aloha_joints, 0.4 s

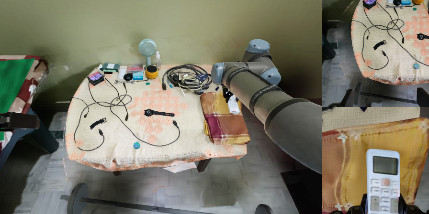R joints -91 -126 -78 -66 90 3, 705 -394 84, -1 0 -100, -8 -100 0, 44. L joints -44 -53 -111 -86 69 42, 374 310 421, 48 -2 -88, 0 -100 2, 88. Camera 146 -4 762, 62 -3 -79, -4 -100 0
[-0.764, -0.924, -1.930, -1.506, 1.207, 0.730, 1.00, -1.587, -2.203, -1.359, -1.157, 1.574, 0.055, 0.50]

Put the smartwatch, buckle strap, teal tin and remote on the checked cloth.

[-0.764, -0.924, -1.930, -1.506, 1.207, 0.730, 1.00, -1.586, -2.226, -1.388, -1.104, 1.574, 0.054, 0.05]
